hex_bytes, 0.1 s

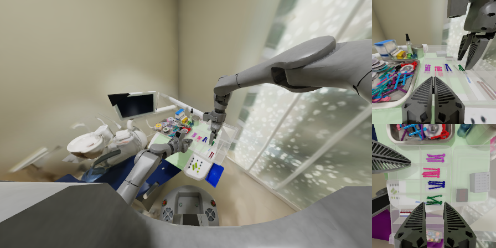R 195 540 540, 0 100 0, 58 0 82, 61. L 37 552 545, 52 47 71, 81 -1 -59, 2. Base. Camera 586, 0 59 81, 100 0 0

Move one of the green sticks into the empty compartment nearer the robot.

7EF7F68608087FF8087DB800800800800800800FF3800800800
